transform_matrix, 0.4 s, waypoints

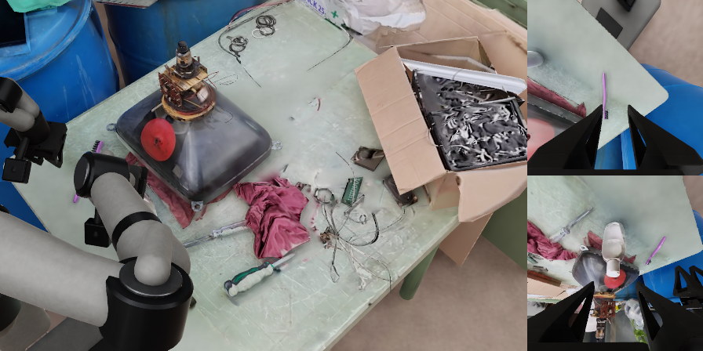R 266 -17 186, 42 28 -86, -57 82 -1, 65. L 215 185 117, 3 0 -100, -58 82 -1, 37. Camera 5 -628 1086, 41 41 -82, 70 -71 0
right matrix: -0.707 -0.566 0.425 0.266 -0.492 0.824 0.281 -0.017 -0.509 -0.010 -0.861 0.186; gripper: 0.065
left matrix: -0.816 -0.578 0.026 0.215 -0.578 0.816 0.003 0.185 -0.023 -0.012 -1.000 0.117; gripper: 0.037

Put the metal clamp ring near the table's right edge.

right matrix: -0.898 -0.231 0.374 0.286 -0.099 0.935 0.341 -0.019 -0.429 0.269 -0.863 0.190; gripper: 0.066
left matrix: -0.816 -0.578 0.027 0.215 -0.578 0.816 0.004 0.185 -0.024 -0.013 -1.000 0.117; gripper: 0.038
